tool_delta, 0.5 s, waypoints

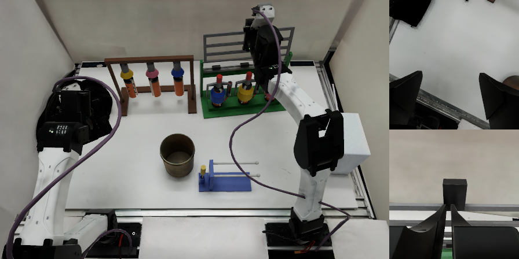R 174 629 779, -11 0 99, 99 -2 11, 7. L -327 704 423, -32 72 61, 89 1 45, 84. Camera 954, -1 85 52, 100 2 0

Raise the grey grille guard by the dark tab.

R503504503502500502498 L500500500
